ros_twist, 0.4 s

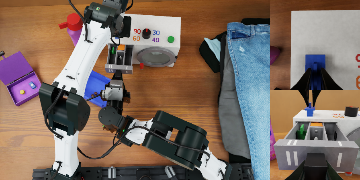R 342 82 139, 99 -11 -1, -11 -99 1, 20. L 498 82 198, 47 -4 -88, -10 -99 -1, 12. Camera 28 28 894, 33 -1 -95, -2 -100 0

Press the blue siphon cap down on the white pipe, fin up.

right_twist: {linear: {x: 0.000, y: 0.000, z: 0.000}, angular: {x: 0.00, y: 0.00, z: 0.00}}
right_gripper: {position: 0.000}
left_twist: {linear: {x: 0.002, y: -0.001, z: 0.000}, angular: {x: 0.00, y: 0.00, z: 0.00}}
left_gripper: {position: 0.011}
